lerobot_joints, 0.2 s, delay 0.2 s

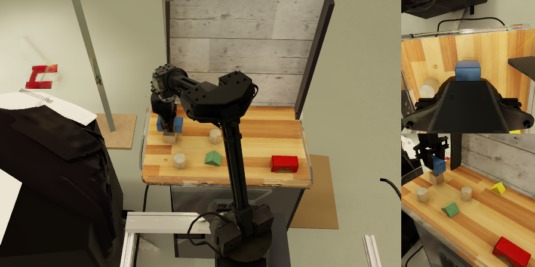R joints 30 17 14 2 59 -57, 293 159 68, -1 -1 -100, 100 -9 -1, 29. Camera -298 70 809, 60 2 -80, 2 -100 0
{"j1.pos": 30.0, "j2.pos": 17.3, "j3.pos": 14.2, "j4.pos": 1.8, "j5.pos": 58.8, "j6.pos": -56.8, "grip.pos": 51}

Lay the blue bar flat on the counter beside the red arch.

{"j1.pos": 29.2, "j2.pos": 16.5, "j3.pos": 14.1, "j4.pos": 2.2, "j5.pos": 58.8, "j6.pos": -56.7, "grip.pos": 0}
